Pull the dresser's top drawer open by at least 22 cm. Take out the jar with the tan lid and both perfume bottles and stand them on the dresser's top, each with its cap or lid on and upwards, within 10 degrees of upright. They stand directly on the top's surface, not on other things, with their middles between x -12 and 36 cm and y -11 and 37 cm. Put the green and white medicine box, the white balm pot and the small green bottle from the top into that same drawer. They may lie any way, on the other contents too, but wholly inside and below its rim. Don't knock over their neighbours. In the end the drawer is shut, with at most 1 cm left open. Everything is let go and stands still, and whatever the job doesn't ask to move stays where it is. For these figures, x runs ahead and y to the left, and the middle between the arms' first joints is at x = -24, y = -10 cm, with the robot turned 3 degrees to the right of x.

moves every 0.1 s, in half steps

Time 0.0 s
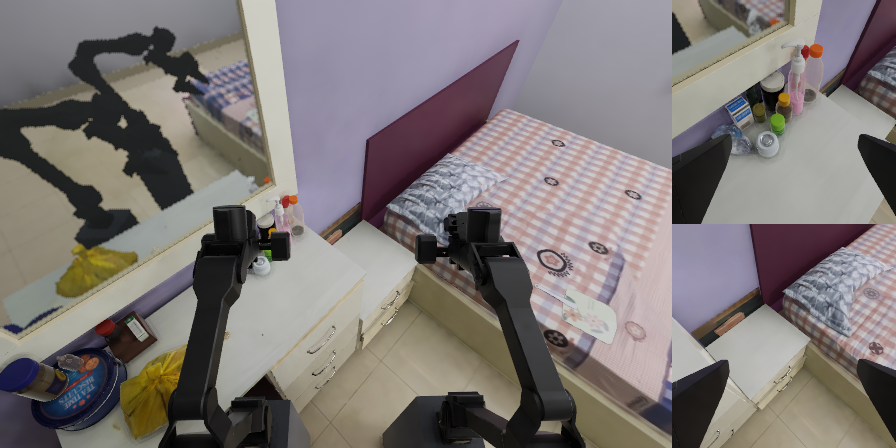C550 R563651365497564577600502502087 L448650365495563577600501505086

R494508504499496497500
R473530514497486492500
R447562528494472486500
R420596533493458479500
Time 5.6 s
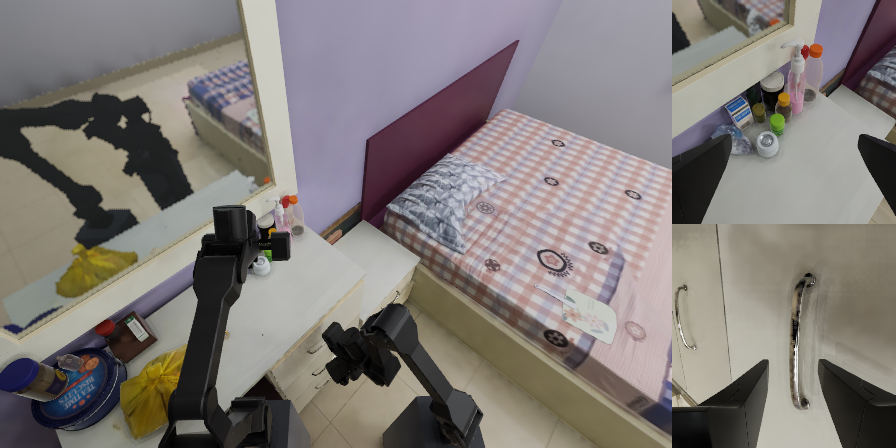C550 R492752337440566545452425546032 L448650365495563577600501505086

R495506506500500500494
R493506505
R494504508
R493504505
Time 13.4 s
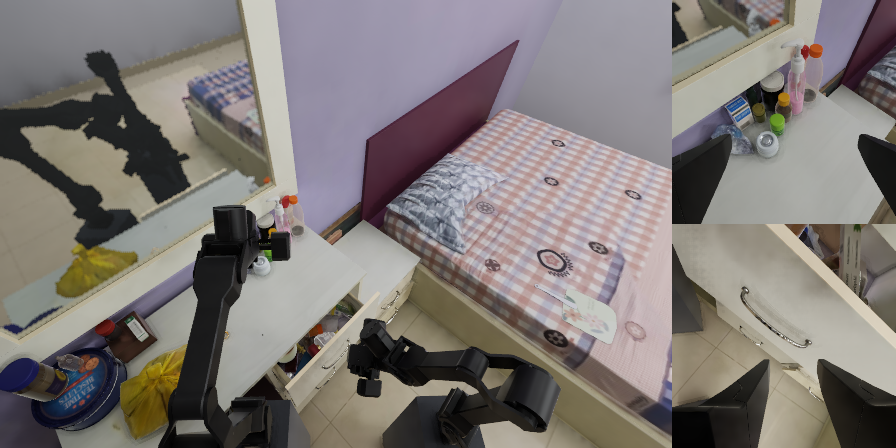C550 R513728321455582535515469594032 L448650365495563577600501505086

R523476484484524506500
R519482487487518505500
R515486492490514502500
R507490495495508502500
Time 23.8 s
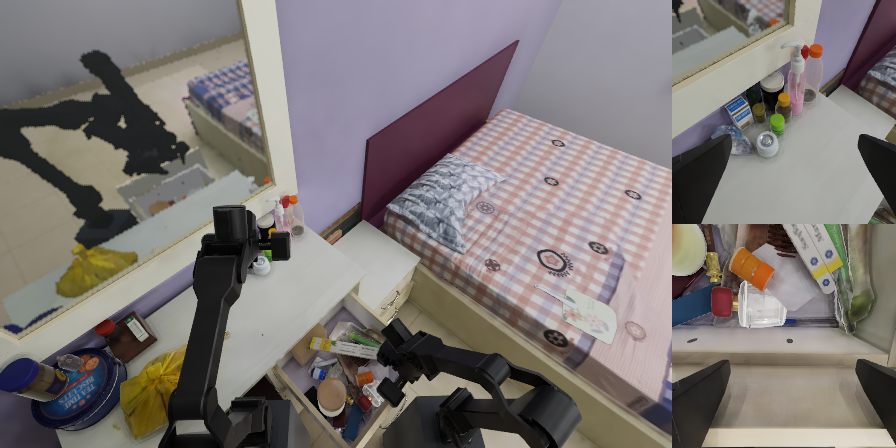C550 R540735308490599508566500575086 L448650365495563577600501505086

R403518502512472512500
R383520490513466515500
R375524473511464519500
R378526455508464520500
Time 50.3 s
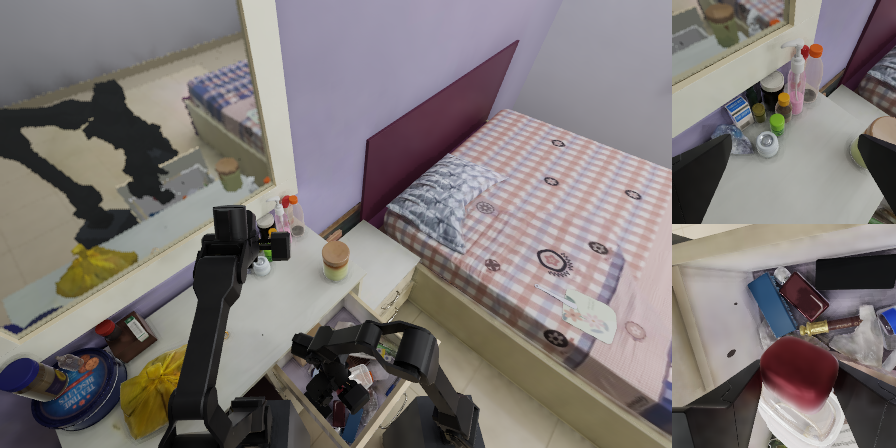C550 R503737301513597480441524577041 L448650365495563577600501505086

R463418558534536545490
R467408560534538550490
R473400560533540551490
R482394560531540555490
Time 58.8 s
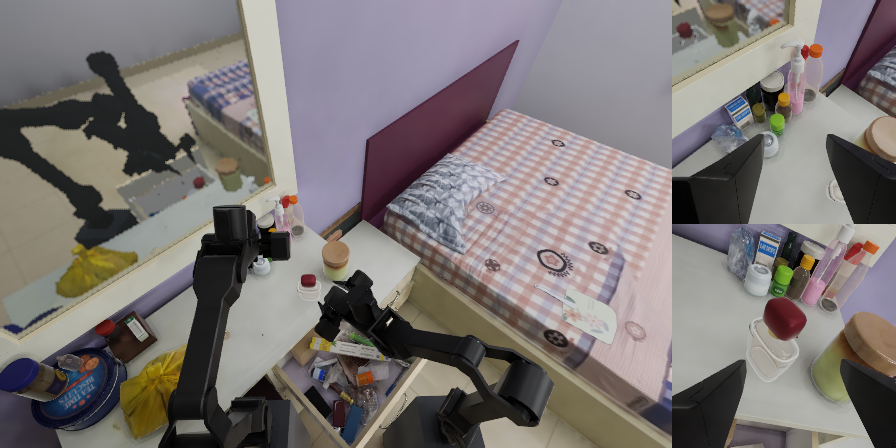C550 R490692351440543568559467574064 L448650365495563577600501505042

R504498497
hold
hold
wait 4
R521494508504502495500
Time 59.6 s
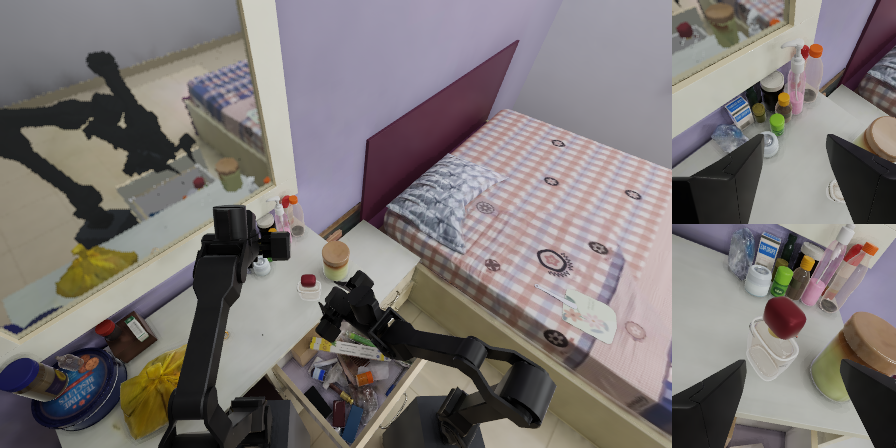C550 R491691351440542568559466573064 L448650365495563577600501505042

R572484526511508486500
R632476539521518475500
R671474538525524466500
R678482521525524461500
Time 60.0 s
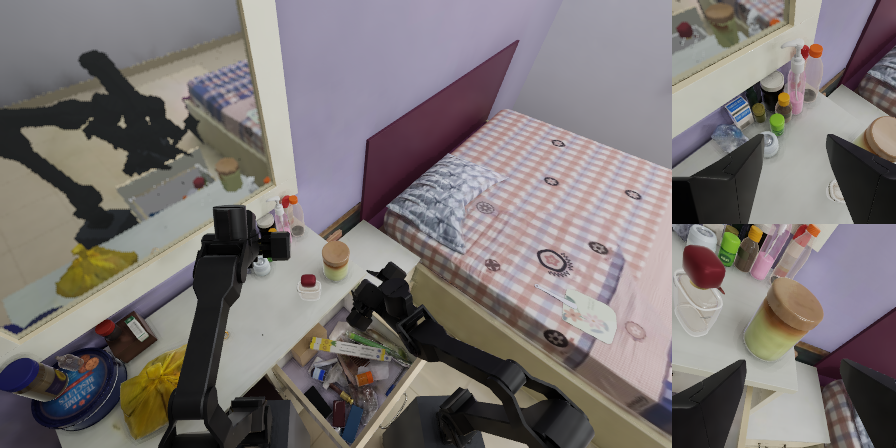C550 R518687357457541580560446560064 L448650365495563577600501505042

R652492507520522463500
R597498496512514475500
R539498497504506491500
R507498499
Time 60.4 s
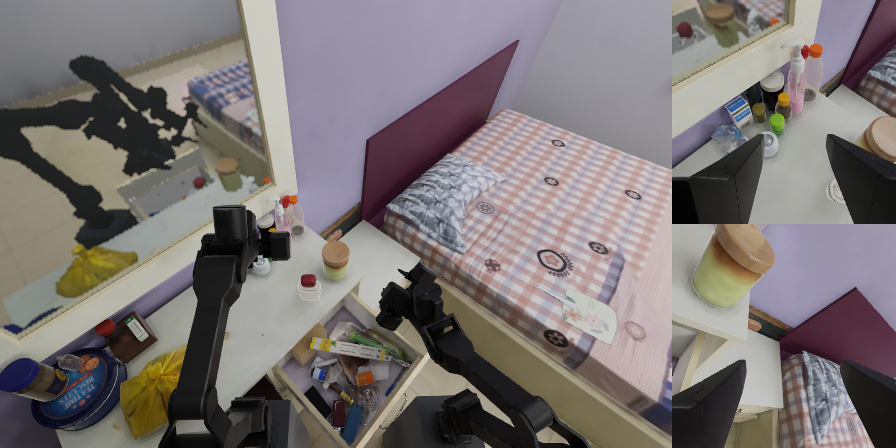C550 R535686358469540586555434551064 L448650365495563577600501505042

hold
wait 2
L493504501500498500500
L469514505498492499500
L437526505496482500500
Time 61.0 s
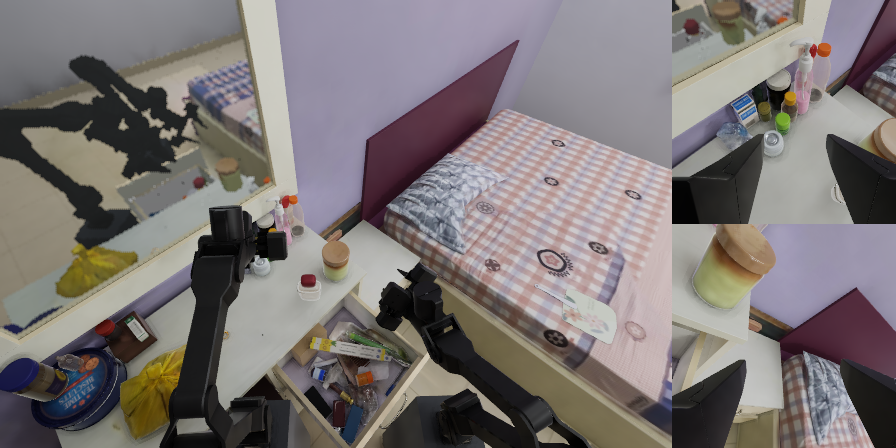C550 R535686358469540586555434551064 L444652365492564577600501509042

L407540504493474501500
L383552499491468500500
L360558486491464500500
L348566469490460497500
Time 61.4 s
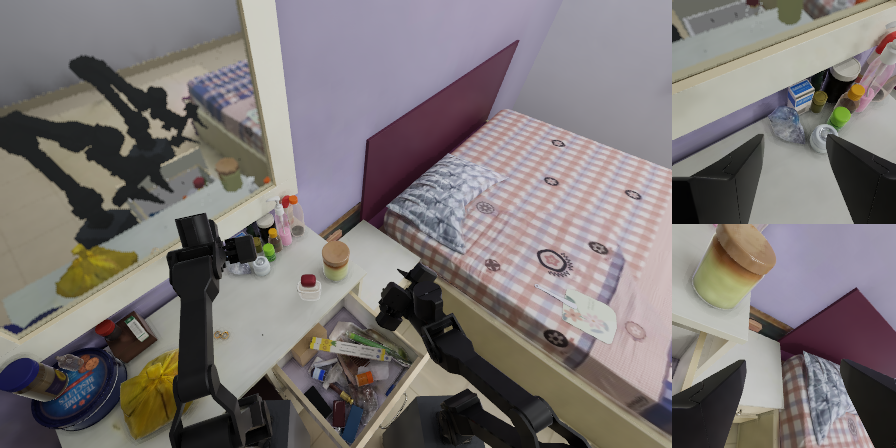C550 R535686358469540586555434551064 L419662363475568568595502532042

L342570451490456497500
L343574434490456497500
L353574418491456496500
L368570406492458494500
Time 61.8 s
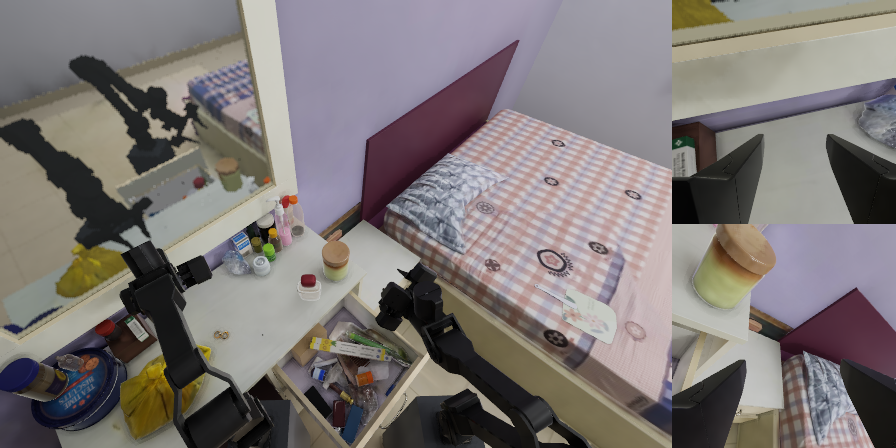C550 R535686358469540586555434551064 L389677348458574553580503559042

L387562399492460494500
L407558402494466495500
L430548415495472496500
L452534435497480496500
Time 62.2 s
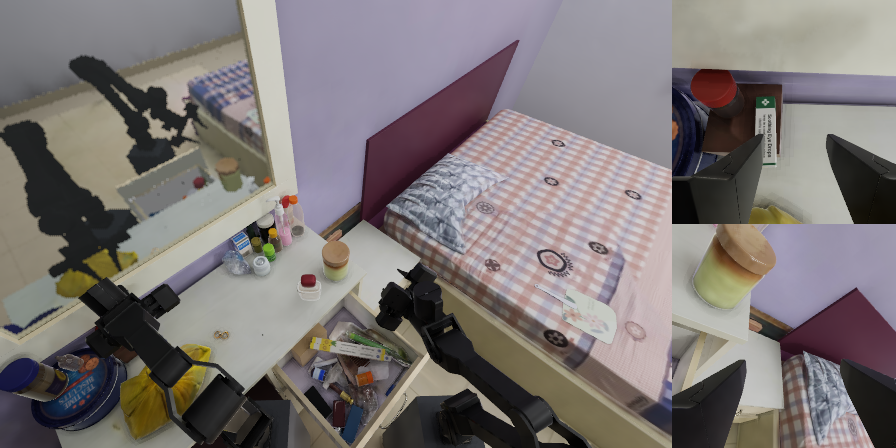C550 R535686358469540586555434551064 L372688329450577539565503576042

L472518458499488497500
L490506484
hold
hold
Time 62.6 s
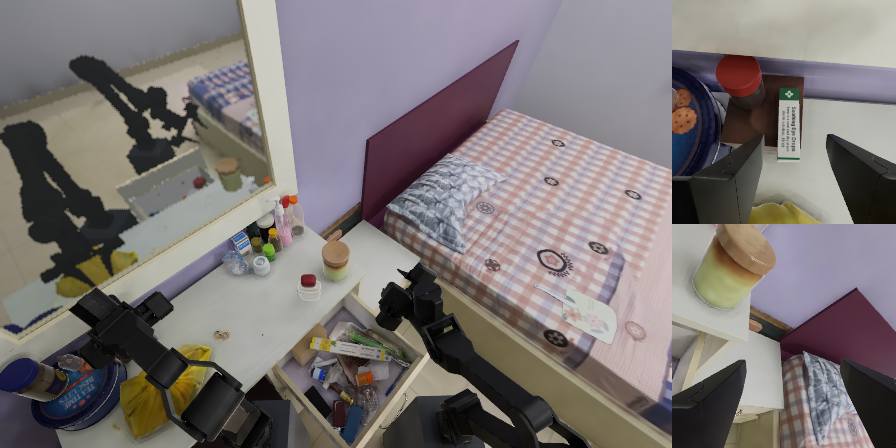C550 R535686358469540586555434551064 L370689326450578538562502578042

hold
hold
L493510497
L479530488500498496500
L478538485
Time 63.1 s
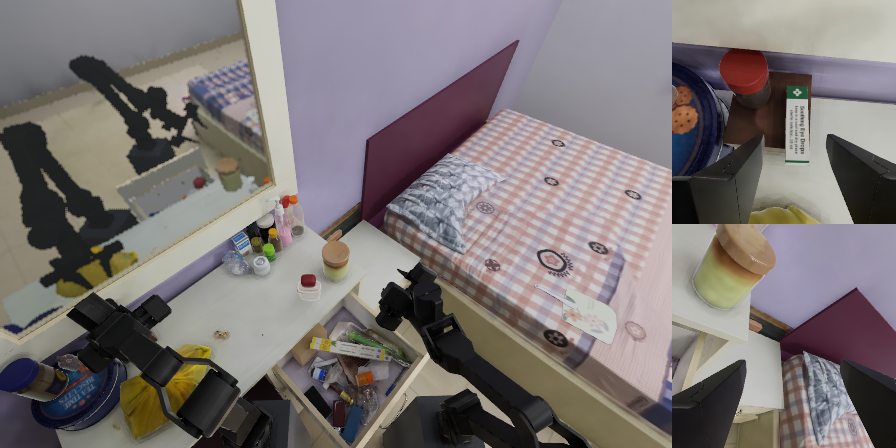C550 R535686358469540586555434551064 L368693324450579537561501579042

L490520493
L500506500
hold
hold
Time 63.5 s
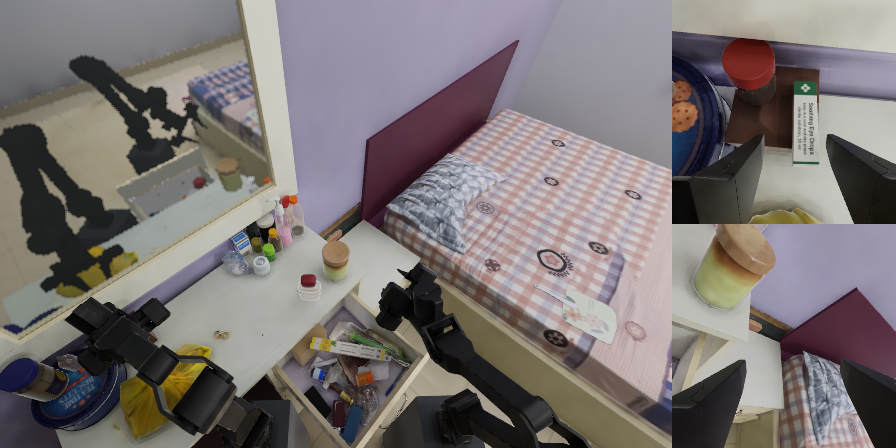C550 R535686358469540586555434551064 L367695324451579537561501579042

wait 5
L499504506
L497510512500502500500
L497518516
L498520519
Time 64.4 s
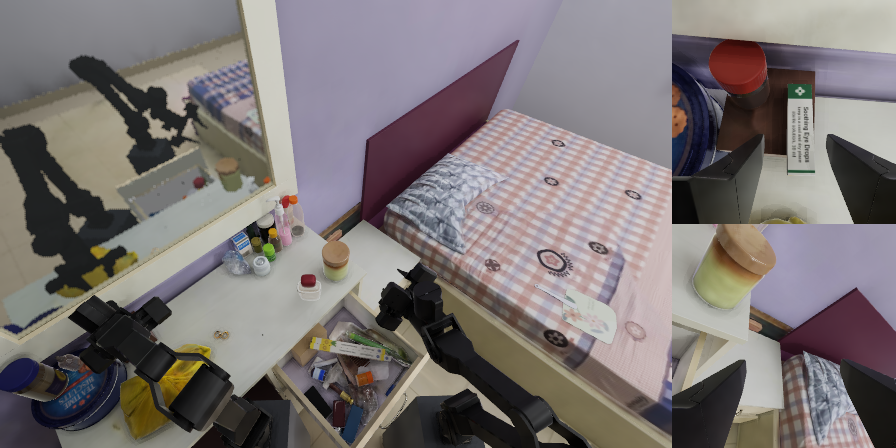C550 R535686358469540586555434551064 L367697326451579538563501578042

L498518514498502499500
L496518509
L495520506
L495522506
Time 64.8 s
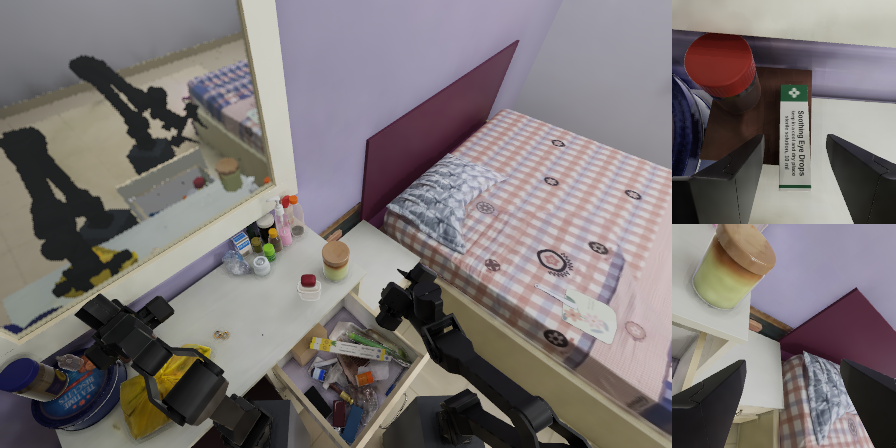C550 R535686358469540586555434551064 L366700328452579538563501578042

L493520505
L496512503
L497510501
L497512501
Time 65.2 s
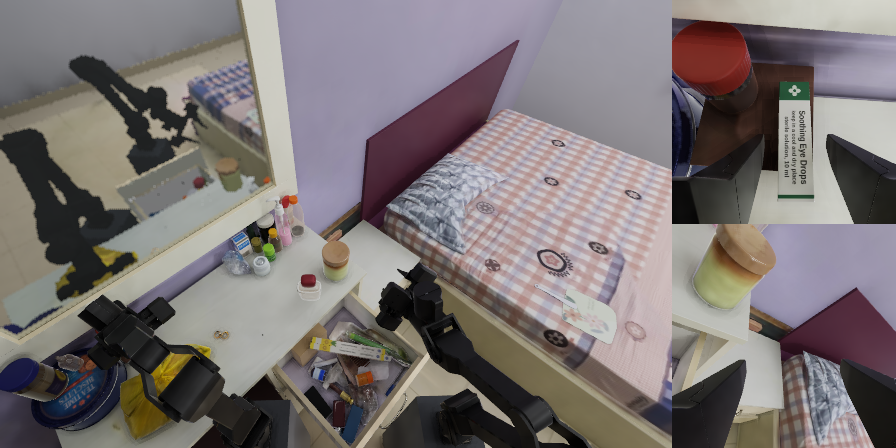C550 R535686358469540586555434551064 L365703329452579538563501577042

L497508501
hold
L500502500500500500494
L500502500500500500494
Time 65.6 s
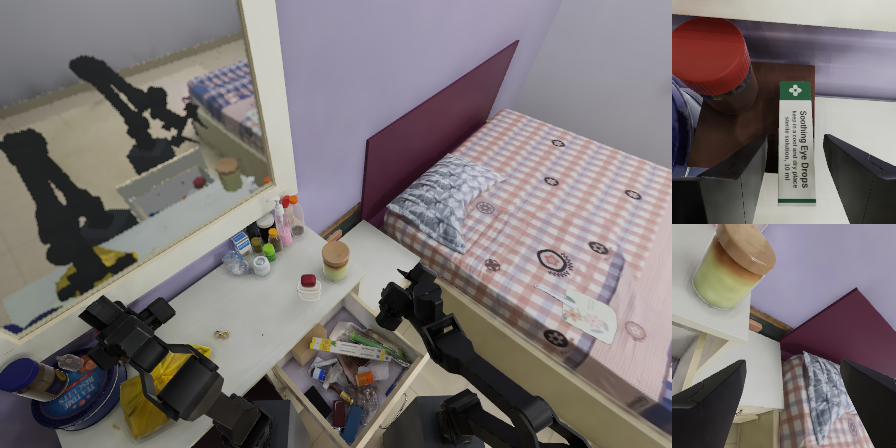C550 R535686358469540586555434551064 L365704329452579538563501577036

L501504498500500500488
L501502498500500500488
L500502500500500500488
L500500500500500500489
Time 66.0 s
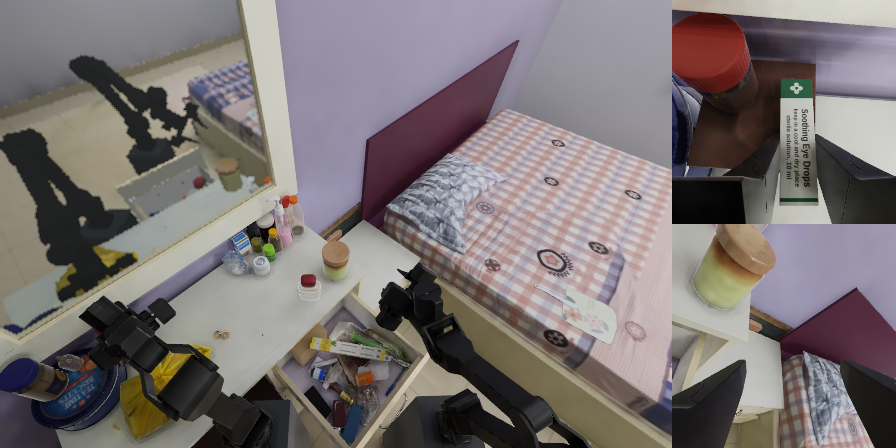C550 R535686358469540586555434551064 L365704329452579538563501578019

L500498500500500500494
L500500500500500500492
L499500502500500500494
L500498500500500500494
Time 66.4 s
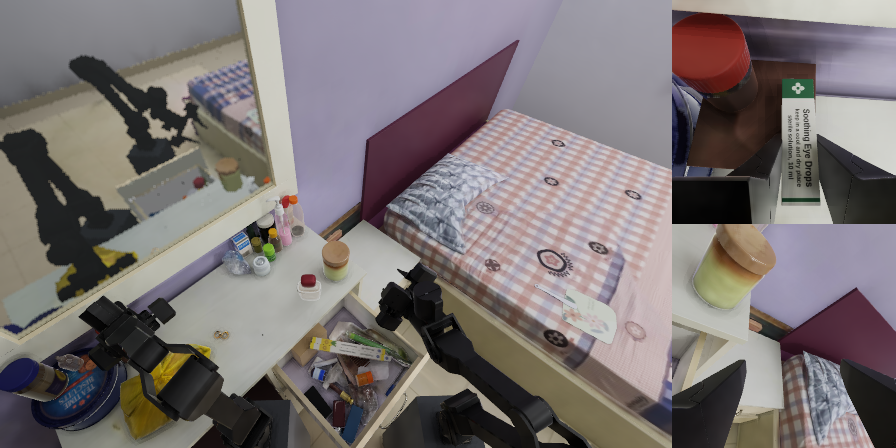C550 R535686358469540586555434551064 L365704329452579538563501578017

L500500500500500500504
hold
L501494498
L501488498
L504480495
L509478491
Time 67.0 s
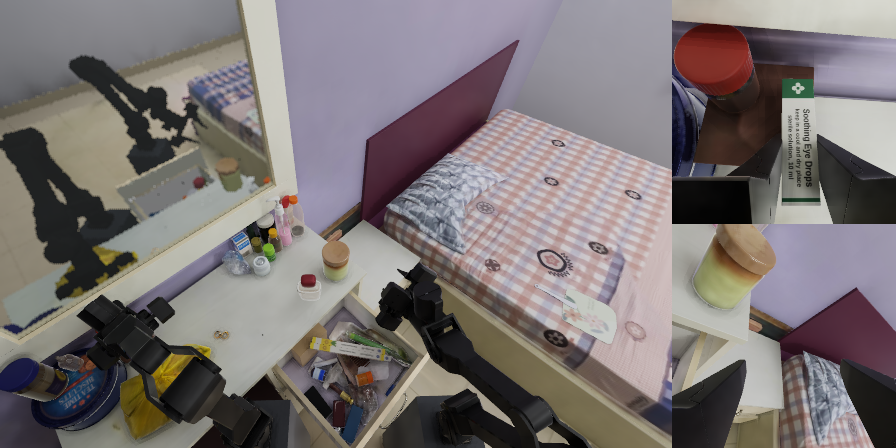C550 R535686358469540586555434551064 L366701328452579538563501578017

L512478488
L511480490
L511482490
L505488494
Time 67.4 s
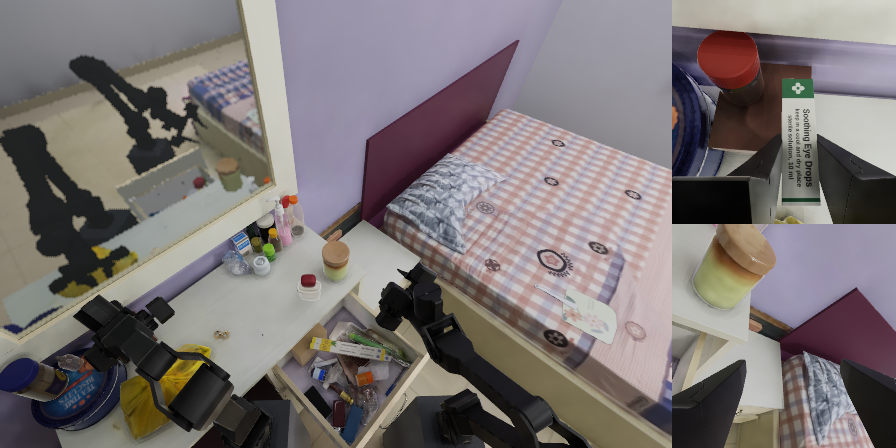C550 R535686358469540586555434551064 L368697326452579538563501578017

L501496498
hold
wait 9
L508498506500502500500
L525490521502508501500
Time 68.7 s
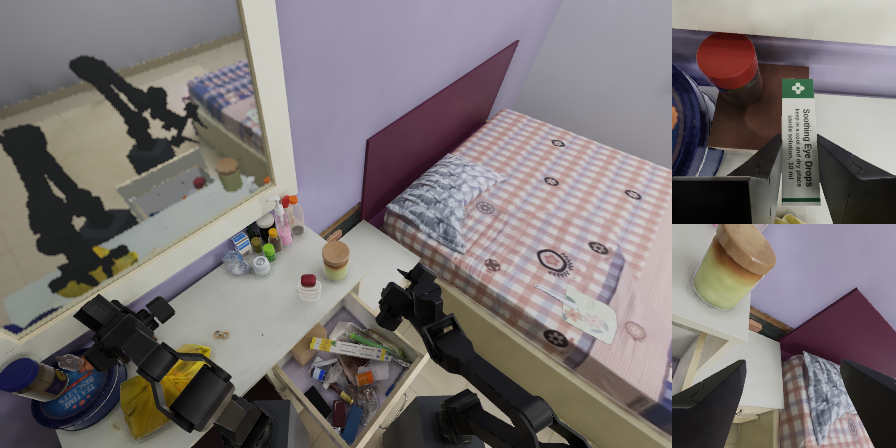C550 R535686358469540586555434551064 L369697327452579539564501577017

L553478541503516504500
L580466556505524507500
L605460564505532507500
L629460564508538506500
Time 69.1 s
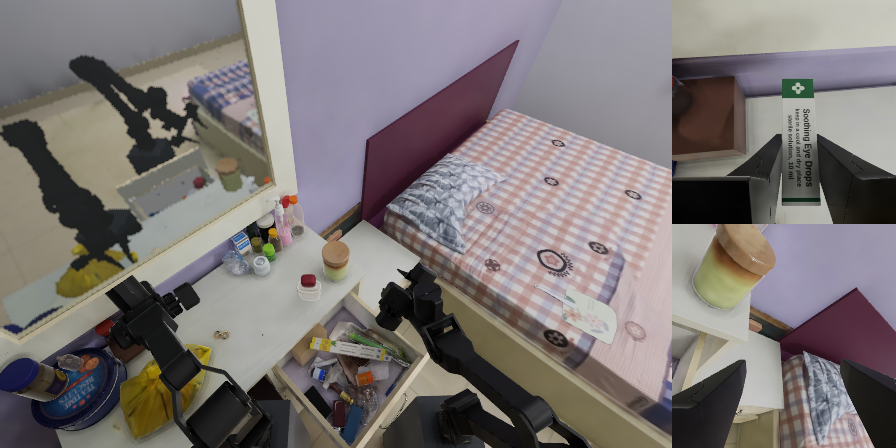C550 R535686358469540586555434551064 L386690339457575550577501563017

L646458557509542504500
L659458543511544505500
L664460528513546506500
L666468511513548504500
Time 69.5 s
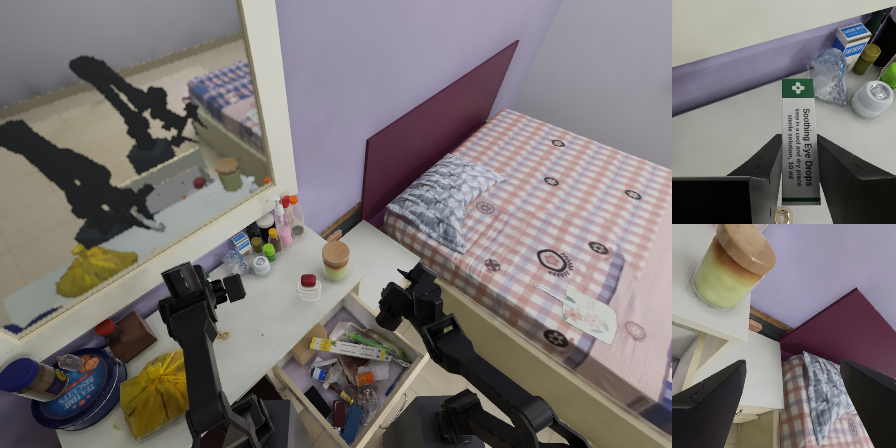C550 R535686358469540586555434551064 L418682347474569567593501536017

L658472494513548502500
L646476477513546502500
L632484466511544501500
L614488461512540499500
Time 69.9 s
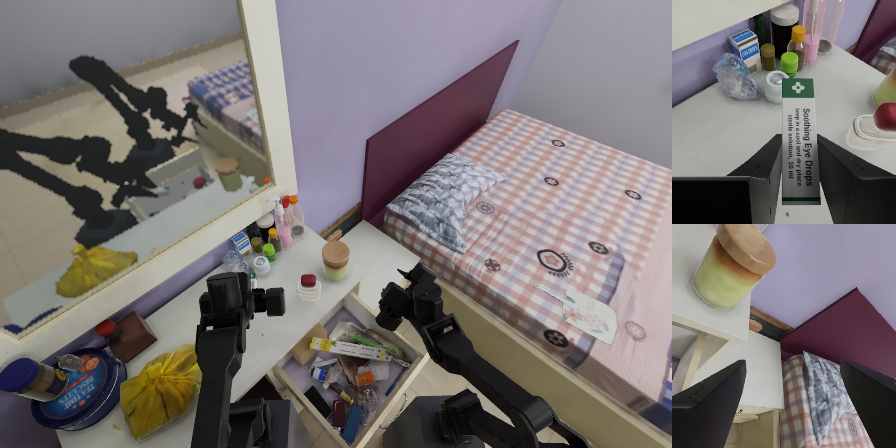C550 R535686358469540586555434551064 L446677343497563578600500504017

L592492460510534498500
L572494466509528500500
L549496472506520501500
L528498483503512499500
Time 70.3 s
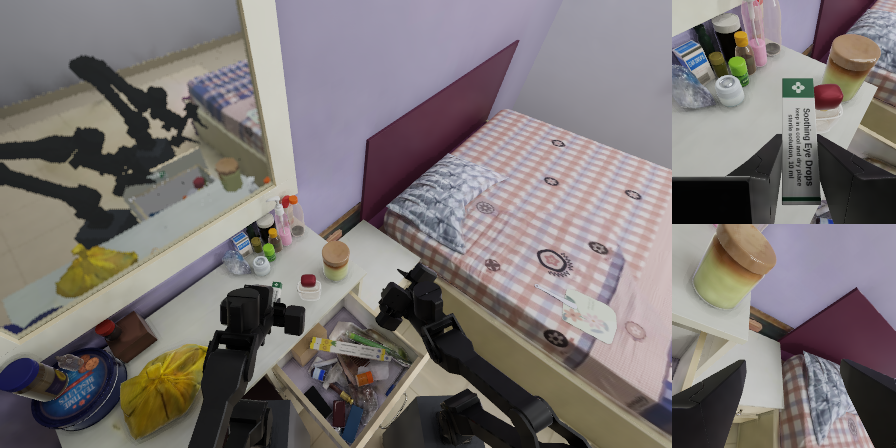C550 R535686358469540586555434551064 L459676337511559580599500486017

L508498493
L501500498
hold
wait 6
L507508503500504500500
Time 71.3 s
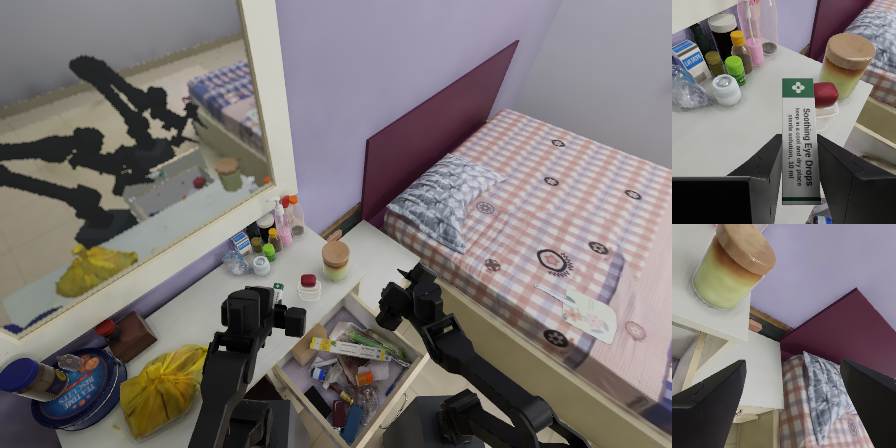C550 R535686358469540586555434551064 L460676337512559580599499486017

L528524511496512503500
L558554519489522504500
L584584518483532507500
L606608506480538510500
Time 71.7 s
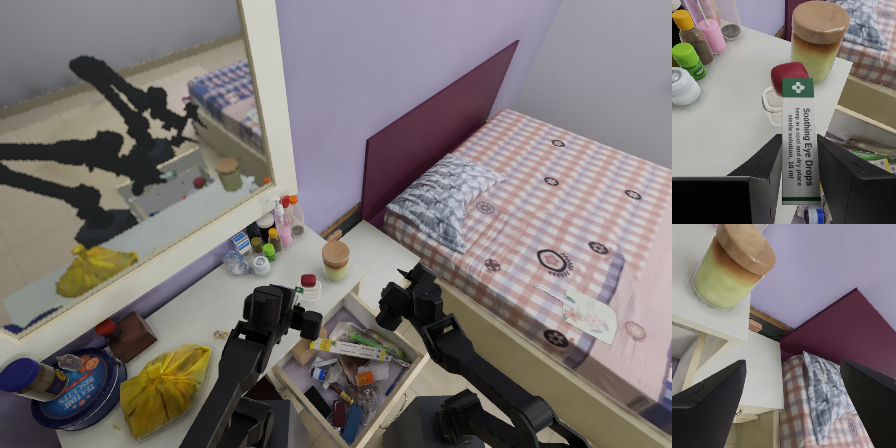C550 R535686358469540586555434551064 L473689340523566572595501468017

L616624485480544515500
L616634458481546517500
L605636433482548518500
L587628415484546519500
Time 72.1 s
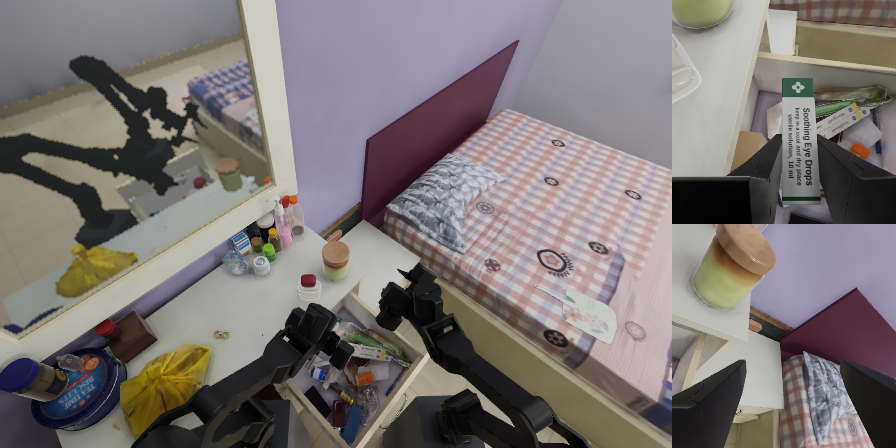C550 R535686358469540586555434551064 L495715330536577552579505439017

L560614407488542521500
L538594412490536520500
L519570429493528514500
L507540457496516509500
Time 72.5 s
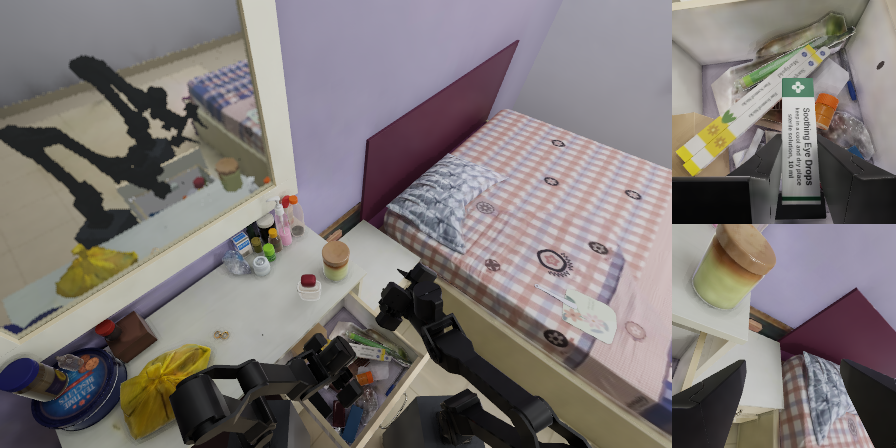C550 R535686358469540586555434551064 L502731315537584539562509422017

L500516482498506504500
hold
hold
hold
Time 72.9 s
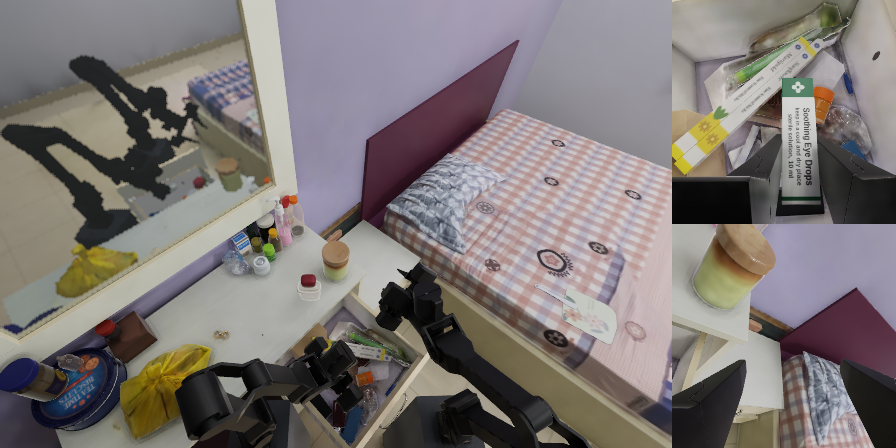C550 R535686358469540586555434551064 L502732314537585538561509421017

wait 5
L501502503
L505510504
L509518509
L515524514503498499500
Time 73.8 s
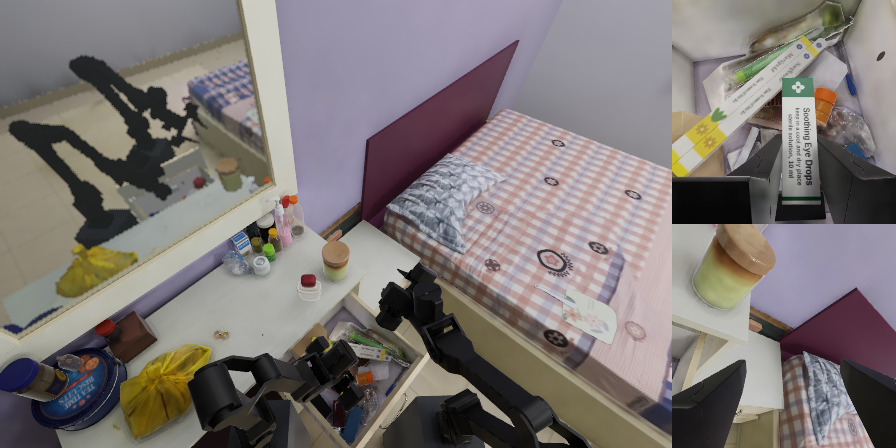C550 R535686358469540586555434551064 L503735315537585538561509421017

L519534516504498497500
L519542516504496497500
L517546515502496496500
L513552515502494496500
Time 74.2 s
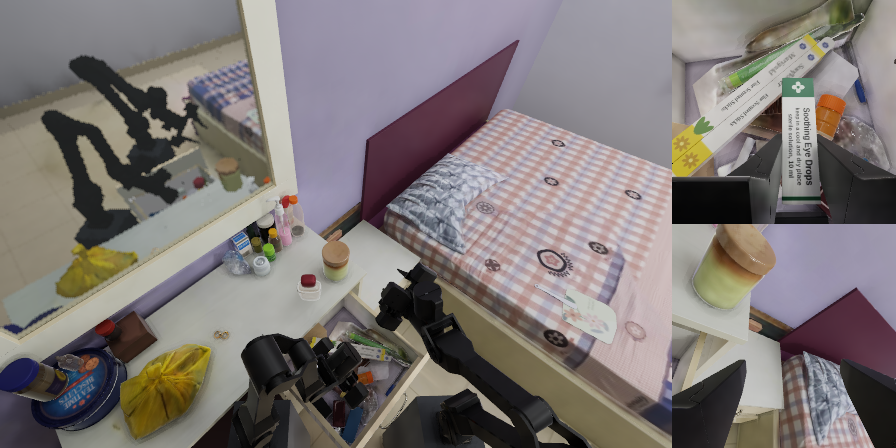C550 R535686358469540586555434551064 L506744318537584541563509423017

L507556512504496497500
L505556507504496497500
L500554504502496496500
L493552501502496496500
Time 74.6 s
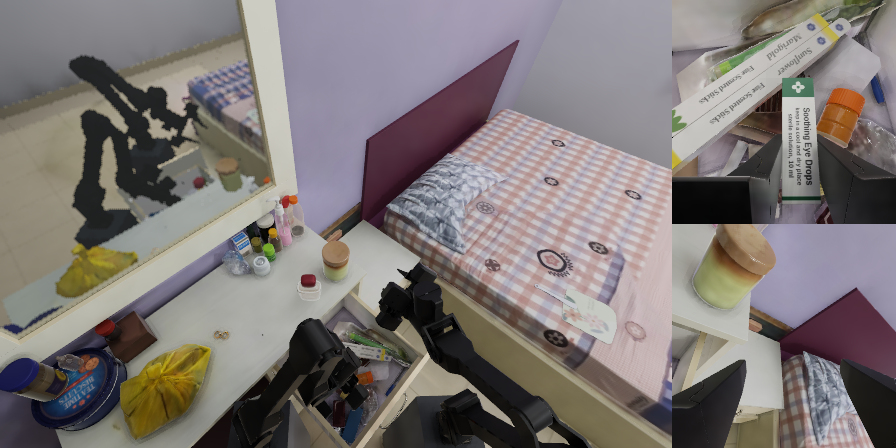C550 R535686358469540586555434551064 L506755319538582543566509425017

L492544498
L492536498503498499500
L492528498501498498500
L496516500
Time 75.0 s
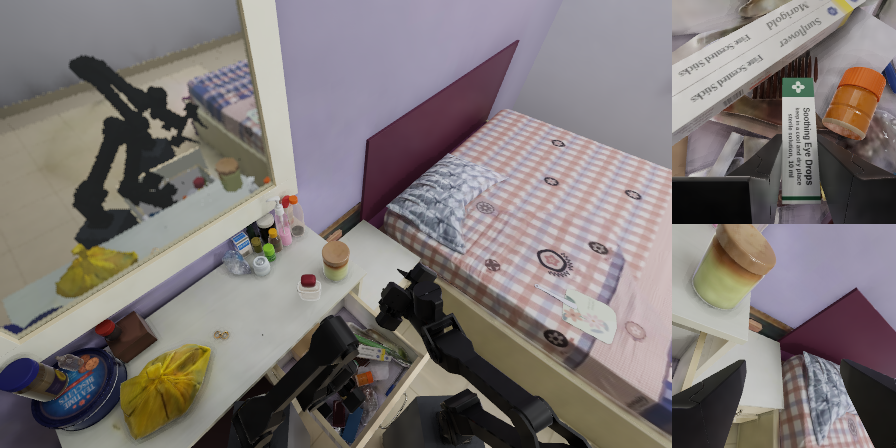C550 R535686358469540586555434551064 L505762319538581545567510426017

L498506499
hold
hold
hold
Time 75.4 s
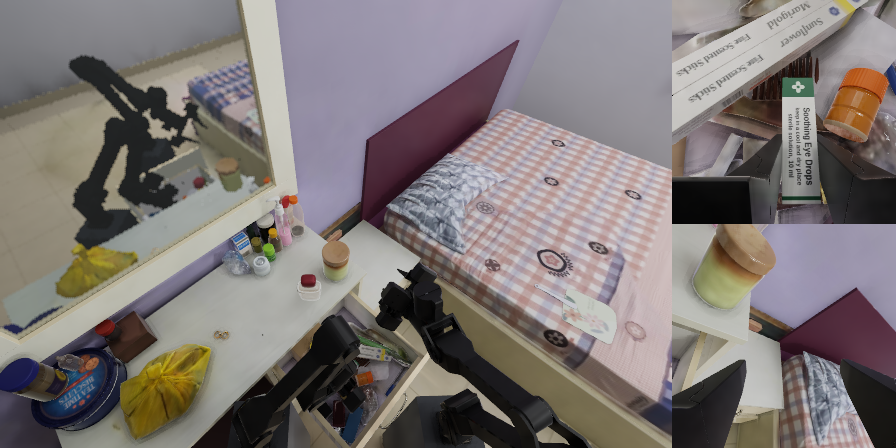C550 R535686358469540586555434551064 L505762319538581545567509426017

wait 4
L500504500
L498508499
L499508502
L499508502
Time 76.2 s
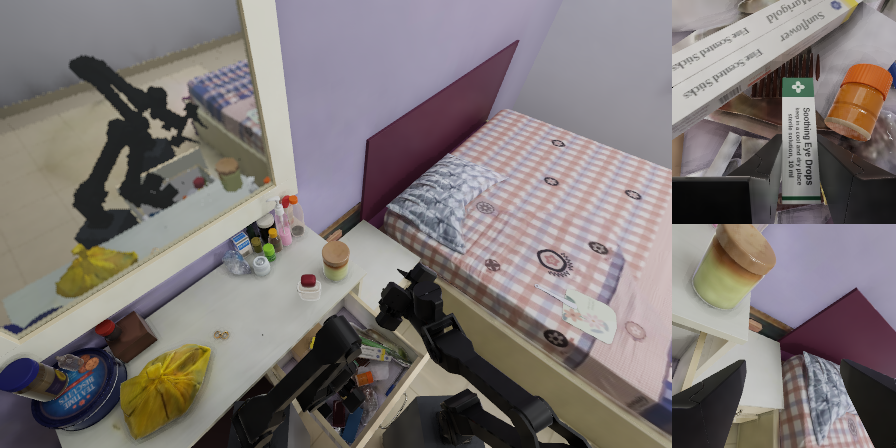C550 R535686358469540586555434551064 L505764319538581545567509426017

L500510500
L502508501
L500508500
L500508500
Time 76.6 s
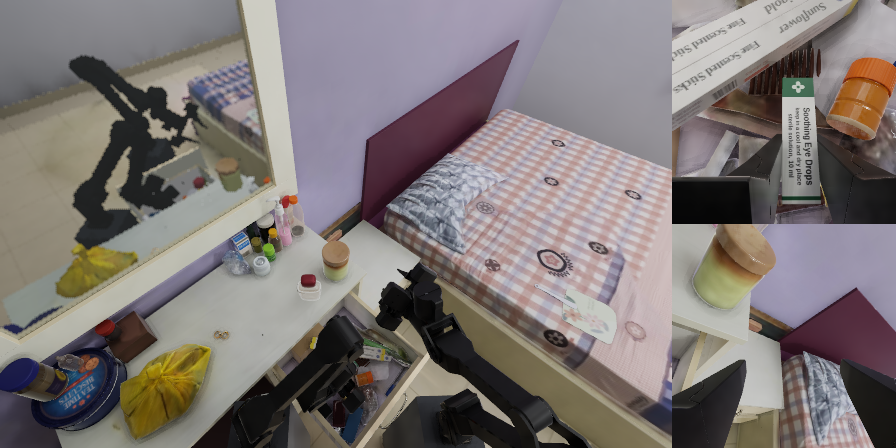C550 R535686358469540586555434551064 L505765319538581545567509426017

L500510500
L500506500
L500506500
L500506500
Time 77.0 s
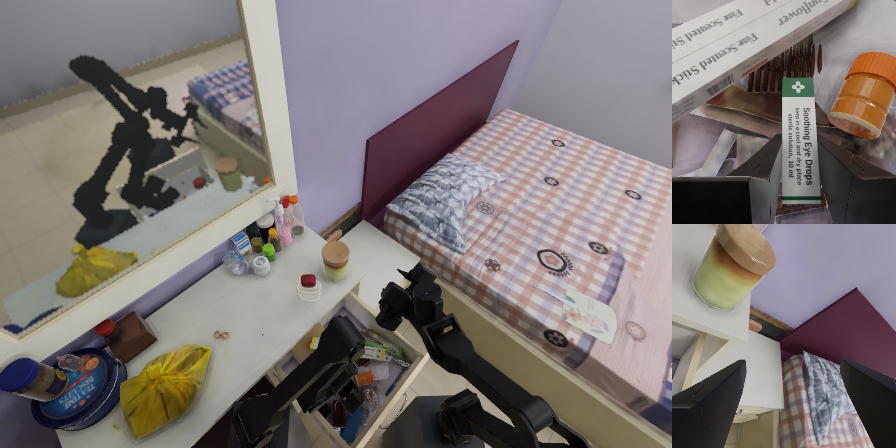C550 R535686358469540586555434551064 L505767319538581545567509426017

L502506501
hold
L500500500502500501521
L502498501502500501521
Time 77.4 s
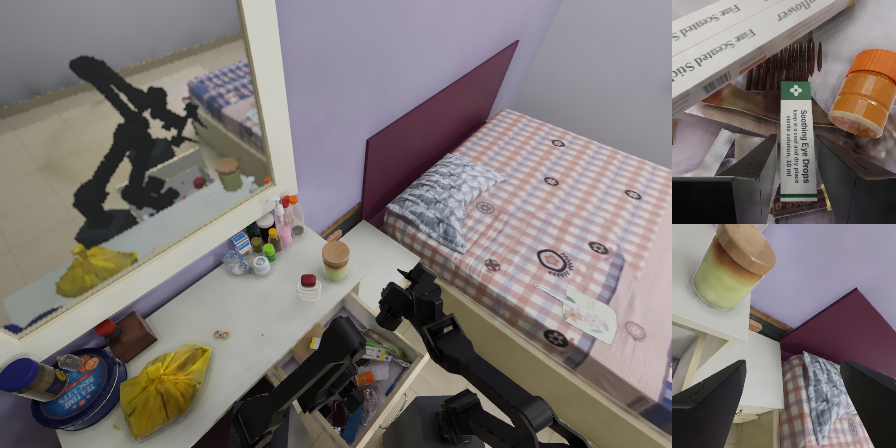C550 R535686358469540586555434551064 L505767319539580545567509426033

L500500500500500500513
hold
hold
hold
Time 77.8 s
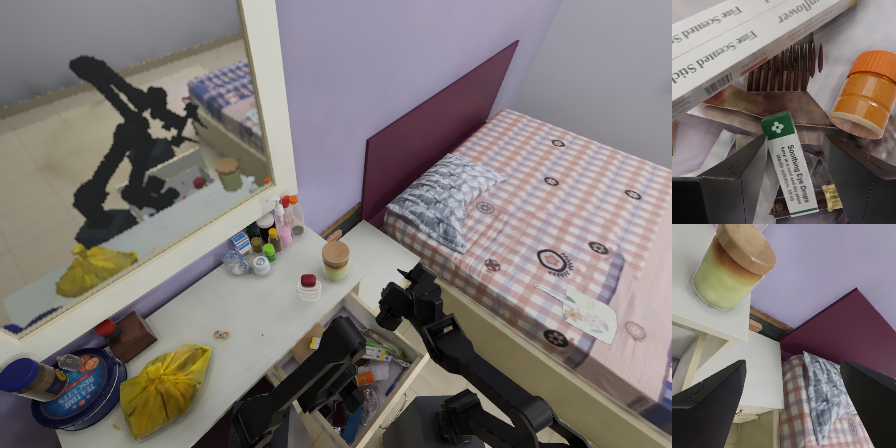C550 R535686358469540586555434551064 L505767319539580545567509426038

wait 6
L498498495495496502500
L498494490488492506500
L496490485480484508500
L494486480475480510500
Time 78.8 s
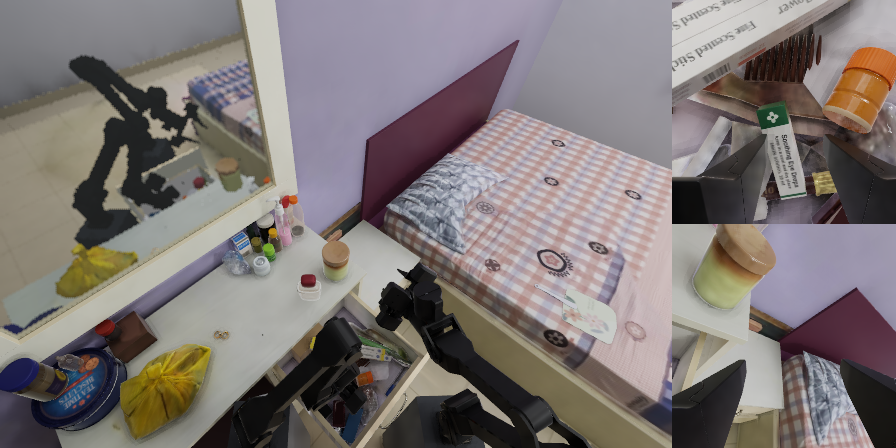C550 R535686358469540586555434551064 L504766316531586540572506431038

L493488477472478511500
L493488477474480512500
L495496478472480511500
L496504476471482510500
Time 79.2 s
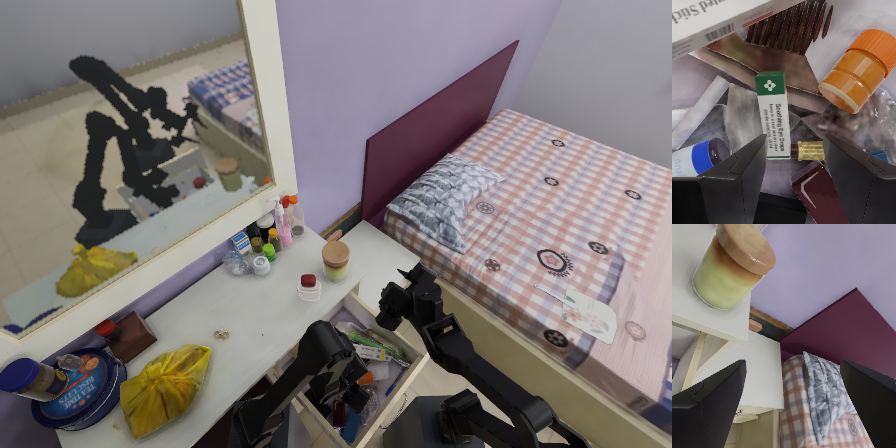C550 R535686358469540586555434551064 L502764311518595526581500441038

L500504487483490507500
L500504487484490506506
L498506486481486507506
L499506488483488507500
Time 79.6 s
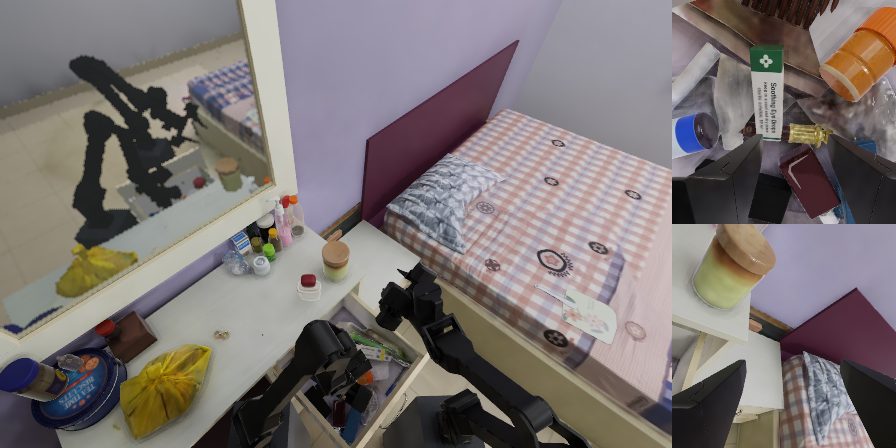C550 R535686358469540586555434551064 L502765308512598515586497449044

L500506487486490506500
L501504489486488506500
L498506486483486507500
L500504491488490506500
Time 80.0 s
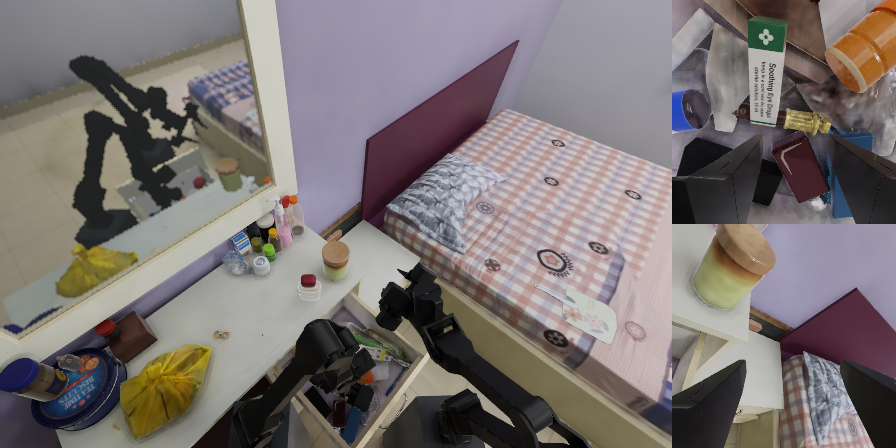C550 R535686358469540586555434551064 L502766305506600506590497456044

L497504492491492505505
L498504490488492506505
L500504491488490506500
L498504490488490506500
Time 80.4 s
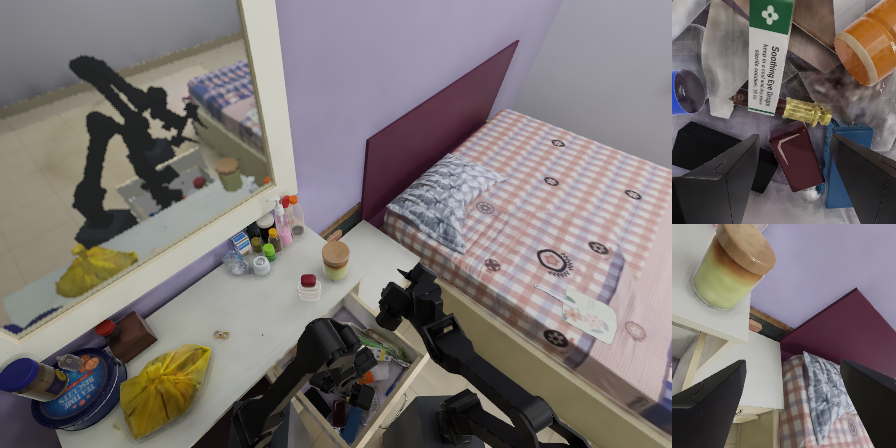C550 R535686358469540586555434551064 L501767303502600499592498462048

L500504491491492505500
L499504493491492505500
L499504493490492506500
L498504490490492506500
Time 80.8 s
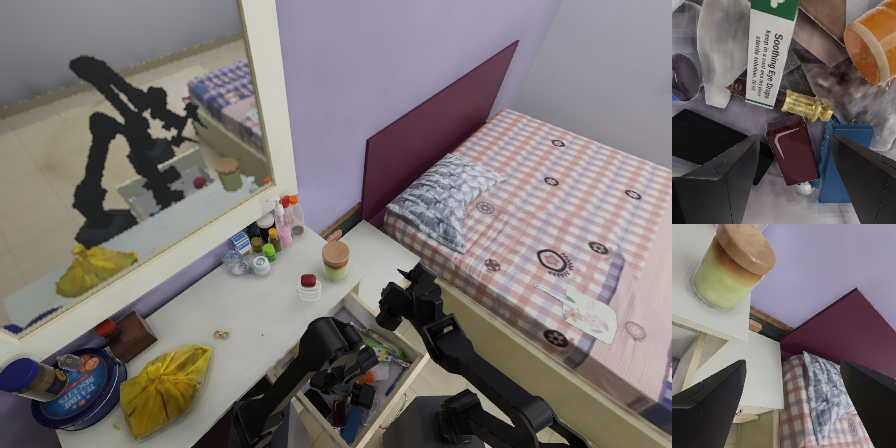C550 R535686358469540586555434551064 L501767302499600493594499467048

L500502491490492506500
L499502493491490505500
L500504491490490506500
L501504494490490506500
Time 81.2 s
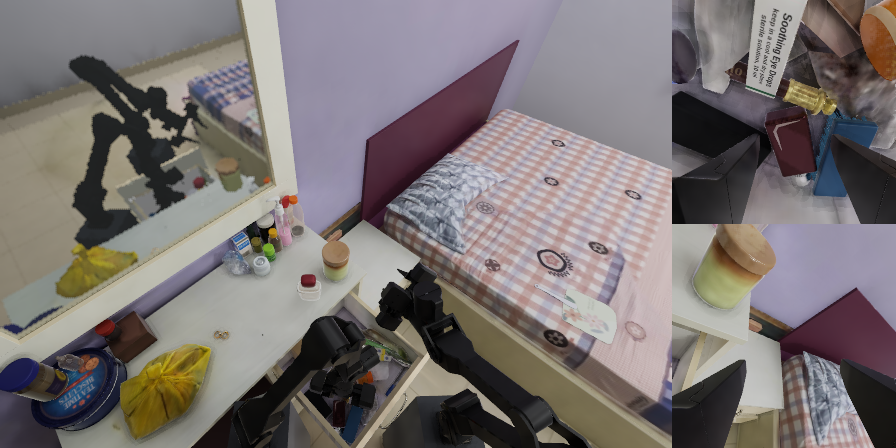C550 R535686358469540586555434551064 L501768300495599486596501473048

L503502495492492503500
hold
hold
hold
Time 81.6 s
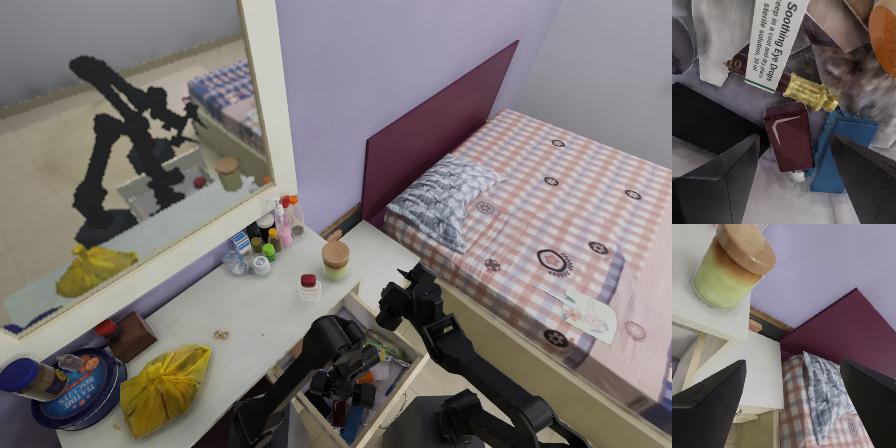C550 R535686358469540586555434551064 L501768299494598483597501476048

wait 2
L498506499
L496512498500502500500
L493520497
L493524497
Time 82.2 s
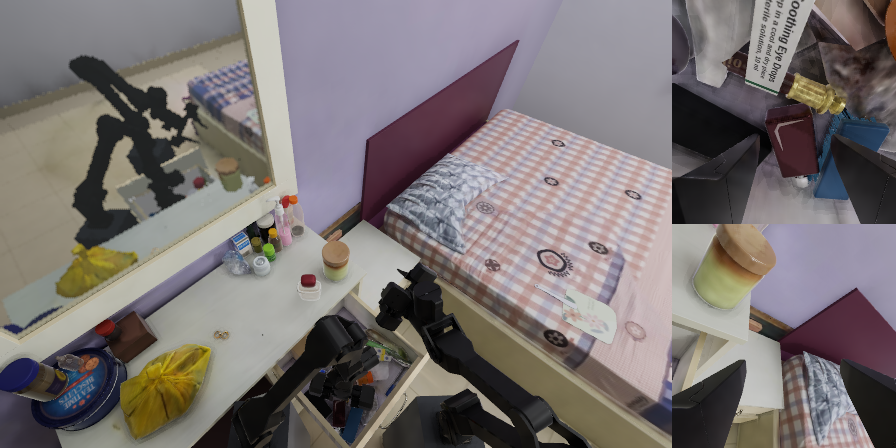C550 R535686358469540586555434551064 L500771298494598483597502475048

L495522497
L499518497
L499518497
L501518498
